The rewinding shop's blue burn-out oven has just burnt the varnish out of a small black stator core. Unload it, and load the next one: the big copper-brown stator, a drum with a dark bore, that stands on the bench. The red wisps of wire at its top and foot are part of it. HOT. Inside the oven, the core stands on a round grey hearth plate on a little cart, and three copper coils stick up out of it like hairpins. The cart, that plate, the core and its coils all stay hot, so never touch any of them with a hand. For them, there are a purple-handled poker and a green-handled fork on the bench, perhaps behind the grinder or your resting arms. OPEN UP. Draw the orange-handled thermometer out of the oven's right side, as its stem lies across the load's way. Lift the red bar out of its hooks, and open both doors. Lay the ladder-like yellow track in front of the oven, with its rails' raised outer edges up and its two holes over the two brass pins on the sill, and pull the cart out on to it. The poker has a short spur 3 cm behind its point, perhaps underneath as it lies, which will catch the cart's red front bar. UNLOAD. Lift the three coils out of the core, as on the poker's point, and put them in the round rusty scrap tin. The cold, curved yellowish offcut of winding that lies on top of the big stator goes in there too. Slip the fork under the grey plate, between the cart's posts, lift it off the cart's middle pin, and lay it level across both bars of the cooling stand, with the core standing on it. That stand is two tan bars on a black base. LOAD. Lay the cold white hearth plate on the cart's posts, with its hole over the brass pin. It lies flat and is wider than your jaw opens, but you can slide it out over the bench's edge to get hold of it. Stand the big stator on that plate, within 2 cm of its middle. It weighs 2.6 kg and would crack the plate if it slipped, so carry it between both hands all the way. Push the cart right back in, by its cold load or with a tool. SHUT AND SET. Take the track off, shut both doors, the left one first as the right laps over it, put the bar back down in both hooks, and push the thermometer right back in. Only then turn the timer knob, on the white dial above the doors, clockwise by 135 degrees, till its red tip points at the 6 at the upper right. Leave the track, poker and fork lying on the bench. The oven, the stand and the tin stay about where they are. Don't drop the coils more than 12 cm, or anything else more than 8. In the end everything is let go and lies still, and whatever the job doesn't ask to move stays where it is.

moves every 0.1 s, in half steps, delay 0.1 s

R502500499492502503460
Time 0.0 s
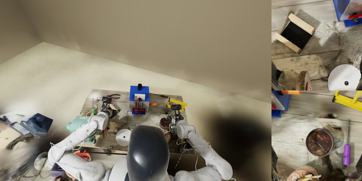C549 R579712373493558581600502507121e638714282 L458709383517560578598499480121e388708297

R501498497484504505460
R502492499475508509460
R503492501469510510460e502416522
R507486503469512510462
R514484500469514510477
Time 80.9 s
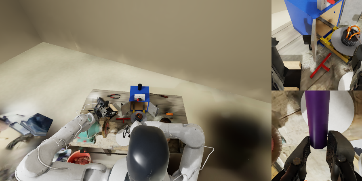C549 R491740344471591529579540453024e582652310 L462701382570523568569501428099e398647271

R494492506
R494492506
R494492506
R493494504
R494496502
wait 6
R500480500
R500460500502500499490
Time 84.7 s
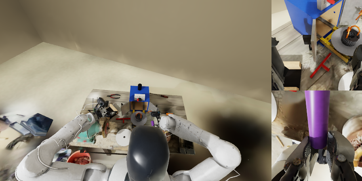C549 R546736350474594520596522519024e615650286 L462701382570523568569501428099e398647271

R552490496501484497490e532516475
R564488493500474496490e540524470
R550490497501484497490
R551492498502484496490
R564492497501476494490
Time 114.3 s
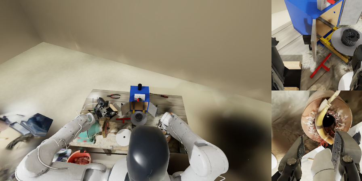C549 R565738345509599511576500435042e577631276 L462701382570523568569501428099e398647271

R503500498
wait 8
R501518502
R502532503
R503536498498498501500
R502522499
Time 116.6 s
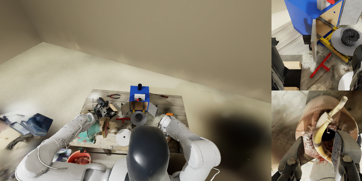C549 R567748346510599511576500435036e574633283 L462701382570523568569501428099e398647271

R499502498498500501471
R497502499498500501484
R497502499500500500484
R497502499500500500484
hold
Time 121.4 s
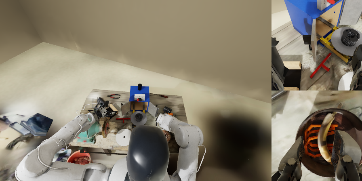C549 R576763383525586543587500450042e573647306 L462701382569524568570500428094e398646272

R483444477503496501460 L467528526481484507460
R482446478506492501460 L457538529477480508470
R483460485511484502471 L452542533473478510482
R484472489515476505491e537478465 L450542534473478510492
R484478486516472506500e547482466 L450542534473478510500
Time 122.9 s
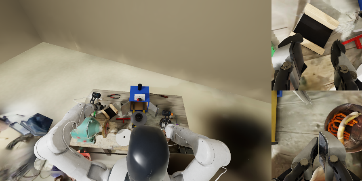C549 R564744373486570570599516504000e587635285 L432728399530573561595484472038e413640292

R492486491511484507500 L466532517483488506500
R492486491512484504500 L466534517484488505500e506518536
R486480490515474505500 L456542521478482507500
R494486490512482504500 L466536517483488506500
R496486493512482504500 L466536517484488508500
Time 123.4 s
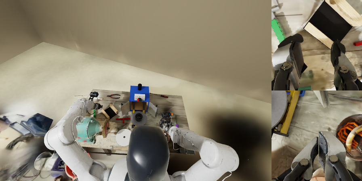C549 R561740370468560574595519526000e594636282 L421737403518585550598486488038e416644303

R486482490513474506500 L457546518479482508500
R494484494512482504500e533510493 L466540517483486506500
R495484496512484504500e535512492 L465542515484488505500
R489480493516478506500 L457548518480484506500
R494482494513482506500 L462544515483486506500
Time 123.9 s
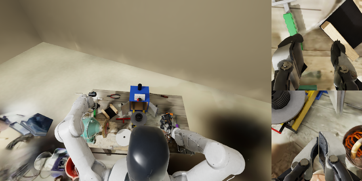C549 R557736367451550571586518547000e601638280 L412747407507592537600491503038e419652314

R494486494512480504500 L461544517483486506500
R491482494515476505500 L457550518480482506500
R495484496512482504500 L463546516484486505500
R491482494513478506500 L469540515487490506500
R487480491516474506500 L471534514487490506500
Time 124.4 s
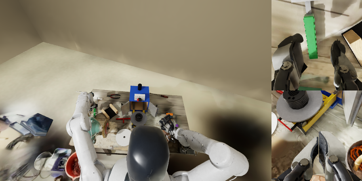C549 R554732364435540565574515566000e607641280 L402758410499597522598497517038e422667325

R496488498510484505500 L482526509492492503500
R492486495512480504500e535526499 L493512504
R487480491518474505500e542530499
R494482499513484506500
R494488499508486505500
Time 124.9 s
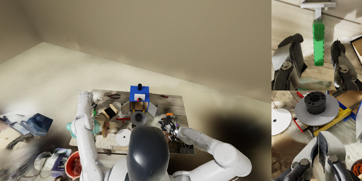C549 R552729361421529553558508581000e615647281 L399762411496598518598500521038e424676329

R492486495509484504500
R493486497510486505500
R493488497509486504500
R498492501506492501500
R498492501507494503500
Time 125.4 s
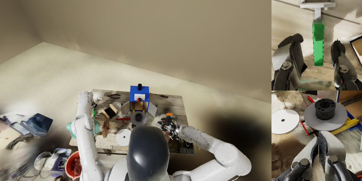C549 R550726359414524544546504589000e618650282 L399762411496598518598500522038e424676329

R493490497508490505500
R494490499507488503500
R498492501504494502500
R502496503
hold
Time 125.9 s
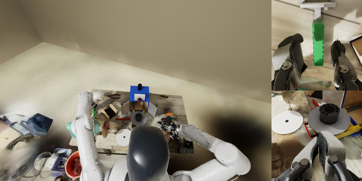C549 R549725359410520539540501592000e620652283 L399762411496598518598500522038e424676329

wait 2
L499518503
L499534506
L499538506
L500520504
L500514504
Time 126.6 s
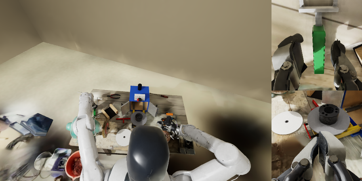C549 R549724359410520539540501592000e620653283 L398767412496598517598500522038e424680330

L500516507
L500518504
L501516502
L502514503
L500514504
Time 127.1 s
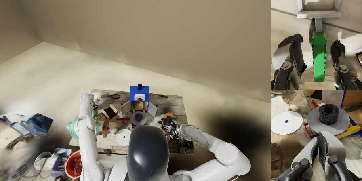C549 R549724359410520539540501592000e620653283 L398771413496598517598500522038e424684331

L500514504
L501510502
L501504502501500502462
L501500502501500502462
L500500500500502500475
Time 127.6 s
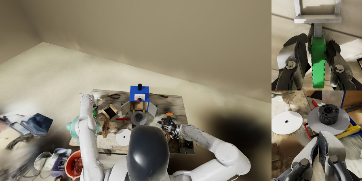C549 R549724359410520539540501592000e620653283 L398774413496598518598500522023e425686332

L500500500500502500479
L498500501500500500478
L498500501500500500478
hold
hold
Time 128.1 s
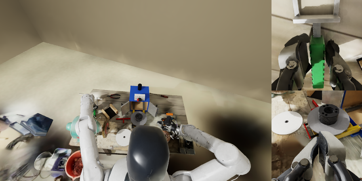C549 R549724359410520539540501592000e620653283 L398774414496598518598500522022e425686331

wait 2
L499474498
L501450497
L515436498502498503490
L533438493502496503490
L555450486502498503490
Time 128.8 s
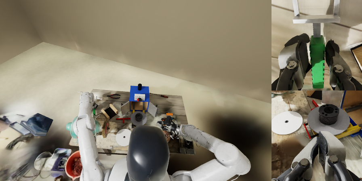C549 R549724359410520539540501592000e620653283 L400765413495598518597500523022e425678330

L563462484505496504490
L568470481503496505490
L567470479503496505490
L567470479505498504490
L568470476505498504490
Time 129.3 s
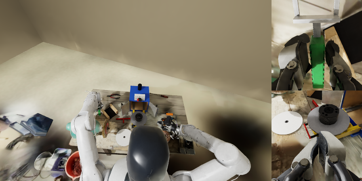C549 R549724359410520539540501592000e620653283 L416757408491597521596504528022e431661325

L544480484
L544480484502498503490
L553478479503494505490
L569474475503498505490
L544482484
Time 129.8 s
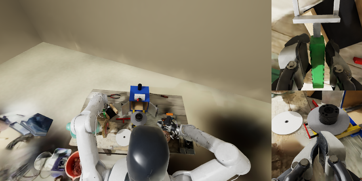C549 R549724359410520539540501592000e620653283 L429752403486596523595506531022e436651320

L542482480502498503490
L551480472503496505490
L567478467502498506490
L542484480e509484485
L539488475503500505490e506484484
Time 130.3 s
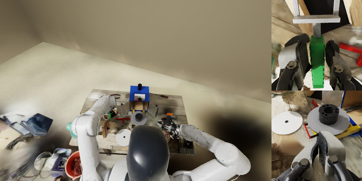C549 R549724359410520539540501592000e620653283 L442748396482596523594509534022e442644316

L546488464503498508490
L561486454500500507490
L538488474
L530494465500502504490
L533498451500502507490
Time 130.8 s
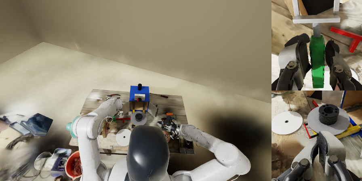C549 R549724359410520539540501592000e620653283 L452746388477595523593513535022e446640312

L544498439498504508490
L526496462499502506490
L522498460496504505490e536482475
L524498445496506505490e541478467
L527498434494508506490
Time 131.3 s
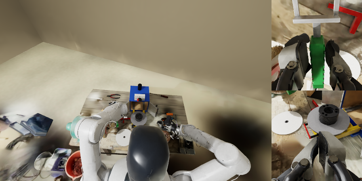C549 R549724359410520539540501592000e620653283 L460746375474594521593518533022e451636306

L517498459498506504490
L517496459496508500490
L521496444493512500490e517480463
L527496434490514499490e520478457
L514494455496508500490
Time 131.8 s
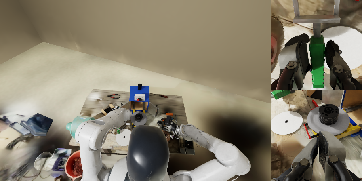C549 R549724359410520539540501592000e620653283 L466746361475595518595521524022e455631299

L513494456494510499490
L519494443491516496490
L523492431490518495490
L513494456494512499490
L515492457493514497490
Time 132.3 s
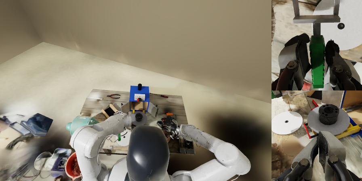C549 R549724359410520539540501592000e620653283 L471745347479597513597520512022e454628291

L520492442490518495490
L522490434489520493490
L527490438487524491490
L533488439485526491490
L527492452489520493490
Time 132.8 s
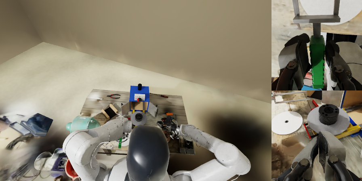C549 R549724359410520539540501592000e620653283 L477743332487599505599514493022e450626285

L534490460489522493490
L548488456483528492490
L533492474490518495490
L536494489491516496490
L547492492487522494490
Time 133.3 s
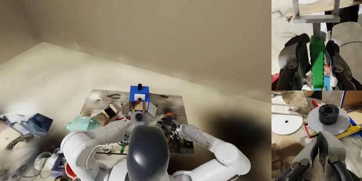C549 R549724359410520539540501592000e620653283 L486741322492600495596506473022e449626285

L536494496492516495490
L529504501496506498490
L531510500496502498490
L532510499
L517506501
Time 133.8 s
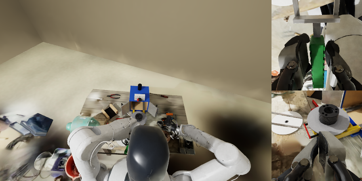C549 R549724359410520539540501592000e620653283 L496741321495599489593500464022e452627290

L513508501502498499490
L513510501502494499490
L512512500502494499490
L510510501
L507510500503496501490
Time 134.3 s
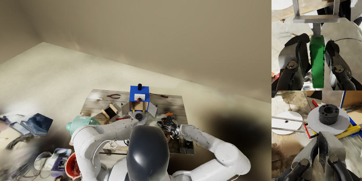C549 R549724359410520539540501592000e620653283 L499743321497599489595500467022e455628292

L508510502
L509510499502496499490
L507506500
hold
hold
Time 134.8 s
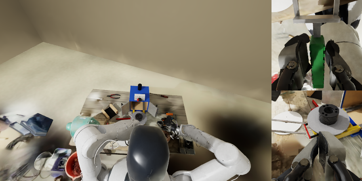C549 R549724359410520539540501592000e620653283 L501745321498600490596499470022e456629293

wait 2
L507512512507494500490
L515522524512488497490
L521530534517484497490
L525536543518482495490
L526534552518482498490
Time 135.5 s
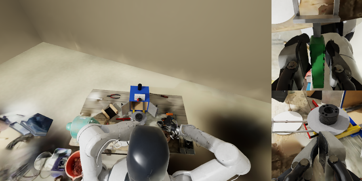C549 R549724359410520539540501592000e620653283 L505750327501600501598499480022e460630294

L526530559518482498490
L520520547513488499490
L513516544509492499490
L513512551507492500490
L511510543507492500490
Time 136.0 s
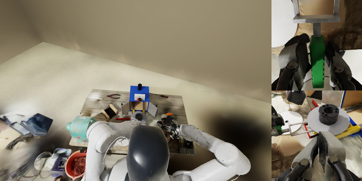C549 R549724359410520539540501592000e620653283 L511756340501599513600500491022e467634300

L508506535506494498490e495516527
L506506532e489514528
L507504529502498499490
L503502524
L502502518503498501490
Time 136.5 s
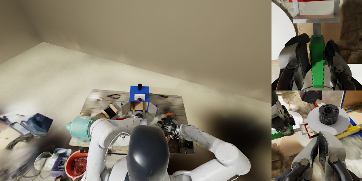C549 R549724359410520539540501592000e620653283 L513758348501599516600499495022e468637305

L501502516
L501498513e490506514
L502494515503498501490e487504513
L506492513
L504494510503500498490
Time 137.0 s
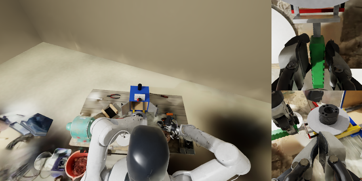C549 R549724359410520539540501592000e620653283 L513757351500598518600500497022e467638307

L500496507
hold
hold
hold
L499486503
L499472503503500501490
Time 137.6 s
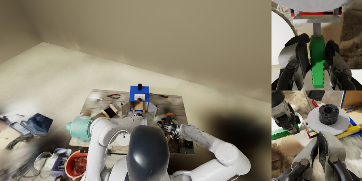C549 R549724359410520539540501592000e620653283 L513756352501598519600499497022e467638307

L499464503
L499462503504500500490
L488452503504498500490
L479442501
L468428506504494500490
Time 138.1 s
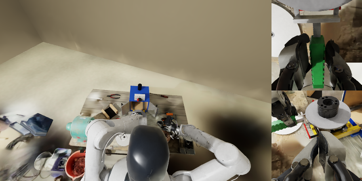C549 R549724359410520539540501592000e620653283 L511747352501598520600500498022e463634301

L459420507503492498490
L451418512502492499490
L449420513503490501490
L443428522503484501490e475480452
L437434531503480498490e482484457
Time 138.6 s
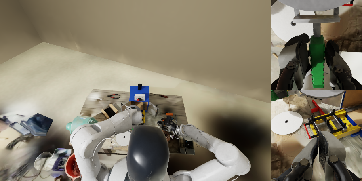C549 R549724359410520539540501592000e620653283 L500729353499598520600500505022e453628292

L433456540504478500490
L435476543504476500490
L450488534502480499490
L451494535500480500490e509500504
L446498541500476500490e514502508
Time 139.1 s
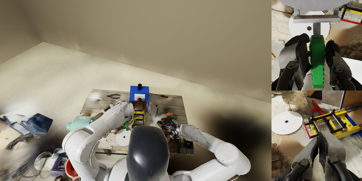C549 R549724359410520539540501592000e620653283 L485722361496598521597499523022e449626288

L449498539501478502490
L451500538501480502490
L447504543502478499490
L452506537502480499490e513506518
L457520537500480500490e522510524
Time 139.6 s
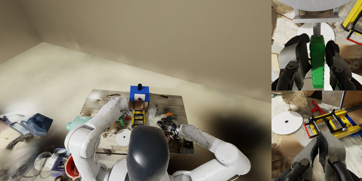C549 R549724359410520539540501592000e620653283 L472722370492598520591499541022e450628292

L456534539501478502490
L462534533501482502490
L474544526500486500490
L478556528500486500490e517522539
L481552522500488500490e524520534
